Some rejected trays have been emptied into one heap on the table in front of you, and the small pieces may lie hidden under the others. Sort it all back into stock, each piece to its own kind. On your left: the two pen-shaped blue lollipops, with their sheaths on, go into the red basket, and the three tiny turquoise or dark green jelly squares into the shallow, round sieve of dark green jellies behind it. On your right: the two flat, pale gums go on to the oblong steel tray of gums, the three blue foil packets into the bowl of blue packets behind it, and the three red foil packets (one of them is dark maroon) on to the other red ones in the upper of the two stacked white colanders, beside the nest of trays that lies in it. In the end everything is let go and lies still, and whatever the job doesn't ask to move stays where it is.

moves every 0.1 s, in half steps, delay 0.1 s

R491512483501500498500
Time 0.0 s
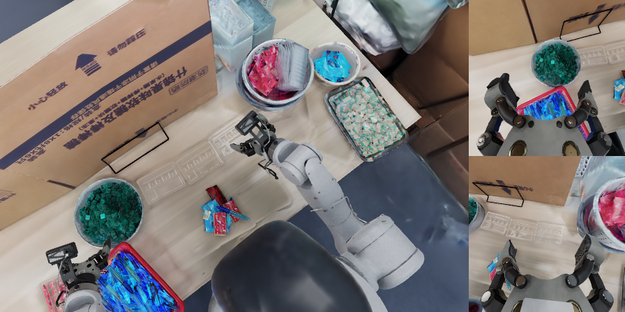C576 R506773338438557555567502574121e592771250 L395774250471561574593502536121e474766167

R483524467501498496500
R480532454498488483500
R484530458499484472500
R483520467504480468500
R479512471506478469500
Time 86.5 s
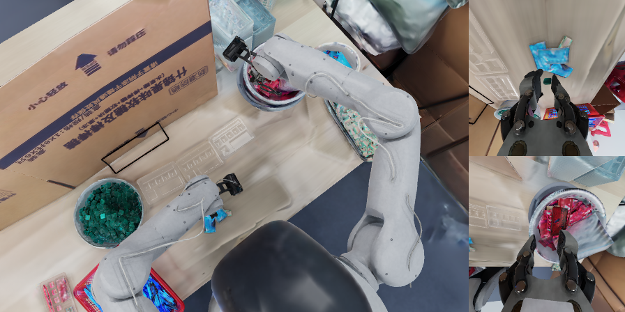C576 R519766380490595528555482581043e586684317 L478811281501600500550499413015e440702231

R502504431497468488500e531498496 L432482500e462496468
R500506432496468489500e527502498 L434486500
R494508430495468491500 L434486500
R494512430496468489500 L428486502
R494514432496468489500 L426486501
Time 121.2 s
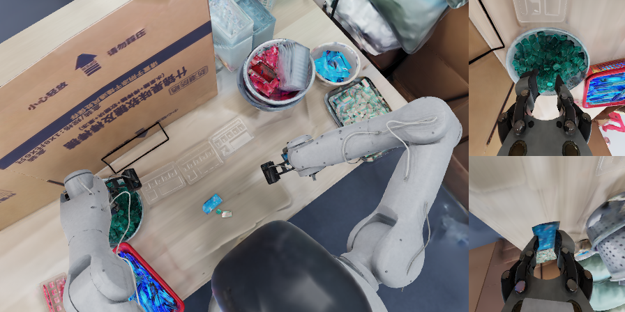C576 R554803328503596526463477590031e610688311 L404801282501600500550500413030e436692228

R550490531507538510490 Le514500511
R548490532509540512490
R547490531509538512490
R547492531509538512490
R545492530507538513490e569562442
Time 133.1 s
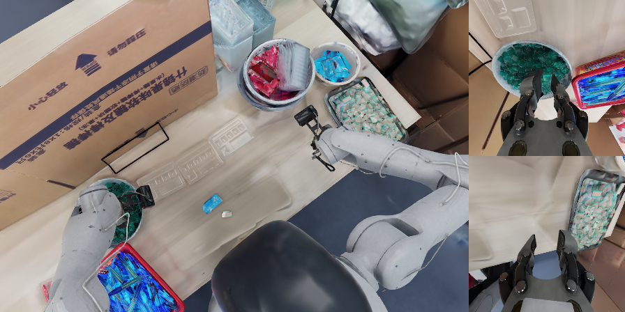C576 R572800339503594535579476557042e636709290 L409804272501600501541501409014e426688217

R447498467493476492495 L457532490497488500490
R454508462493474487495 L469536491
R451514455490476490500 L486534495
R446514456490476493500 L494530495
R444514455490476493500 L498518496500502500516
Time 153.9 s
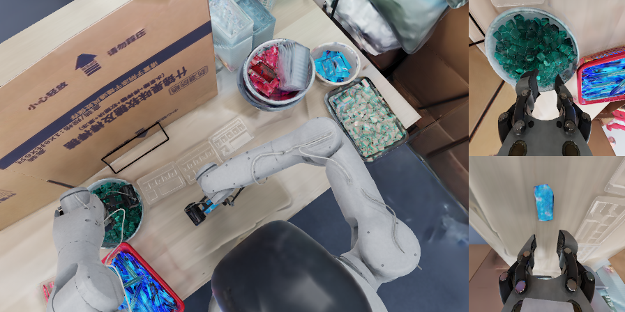C576 R486815292501600501435499576041e555718312 L402801271501600500546500411029e433683223

R475516483
R480516487
R486514489
R489512491
R493508492
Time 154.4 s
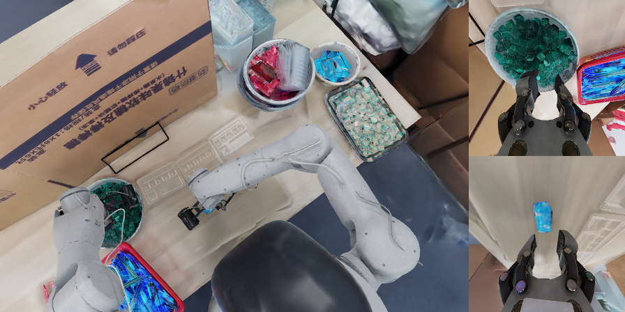C576 R482819290501600501434500575041e550721308 L402801271501600500546500411029e433683223

R495510494
R494512495
R495514494
R496510495
R498506496
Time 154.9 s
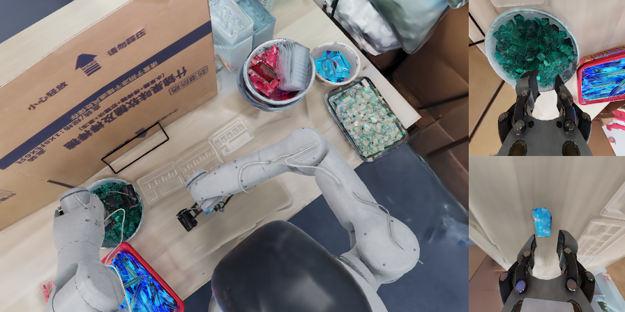C576 R480821289501600501434500575041e548722307 L402801271501600500546500411029e433683223

hold
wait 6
R501504496
R502510494
R501508496
R501508496
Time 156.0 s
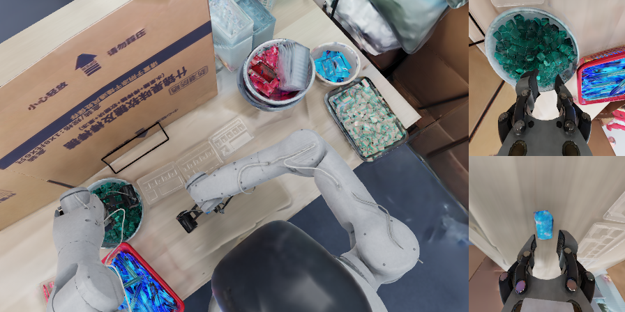C576 R481823288501600501434500575041e547723306 L402801271501600500546500411029e433683223

R499510494
R501508496
R501506496499500502500
R501508496
R502508497
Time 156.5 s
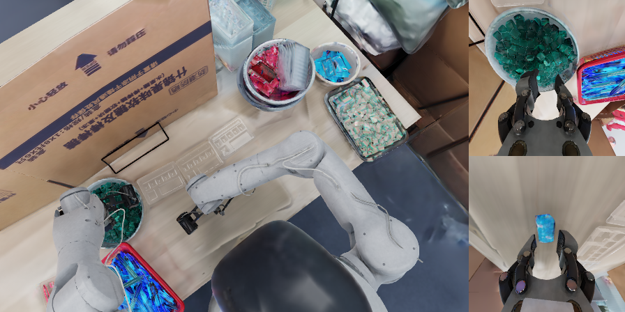C576 R480825286500600500434500575041e547725306 L402801271501600500546500411029e433683223

R501510498
R499512502
R500514500
R500508500
R500506500
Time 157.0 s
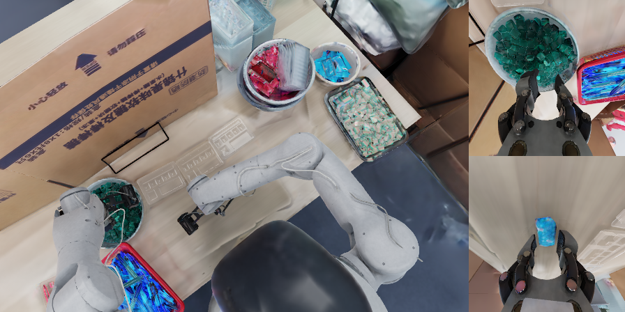C576 R481827286500600500434500575041e547726305 L402801271501600500546500411029e433683223

R500506500
R501508498
R500508500
R500508500
R500508500
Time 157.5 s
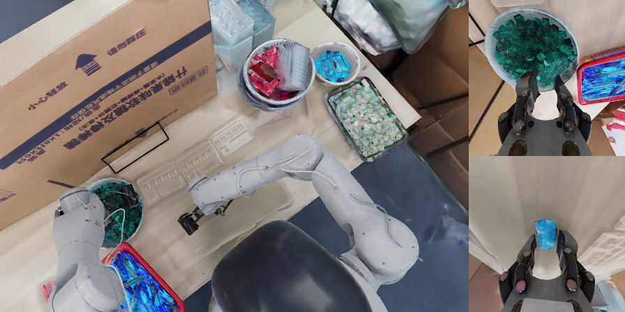C576 R480829286500600500434500575041e547727305 L402801271501600500546500411029e433683223

R501504498
R500500500
hold
R500498500
R500496500
R502494501
R502496501
R499496504
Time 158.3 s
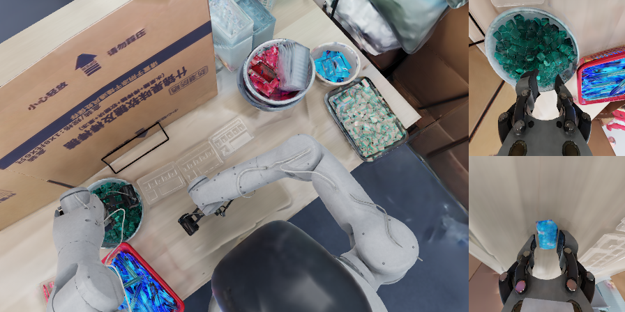C576 R481829286501600500433500575042e547727305 L402801271501600500546500411029e433683223

R496496505
R496496505
R498498503
R498500503
R498500503500500500479
R499500502500500500479
R499500502500500500487
R499500502502500501493
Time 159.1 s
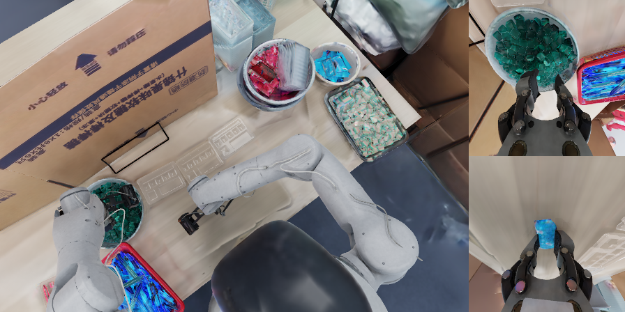C576 R481829286501600500434500575028e547727305 L402801271501600500546500411029e433683223

R498500499502500501493
R500500500500500500493
R500486500
R500472500
R495448504502500501472
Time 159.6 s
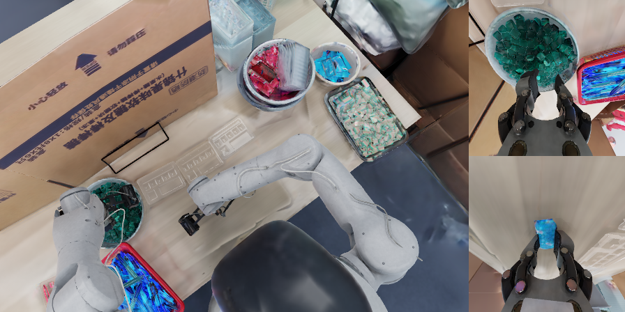C576 R482827285502600500434501575028e547726305 L402801271501600500546500411029e433683223

R493430510
R491452508
R491480508
R496494505
R496494505
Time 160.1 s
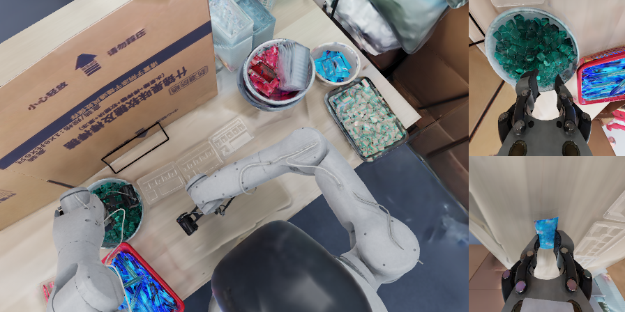C576 R481819286501600500434501575028e548722307 L402801271501600500546500411029e433683223

R496494505
R496494505
R498496503
R499496502
hold
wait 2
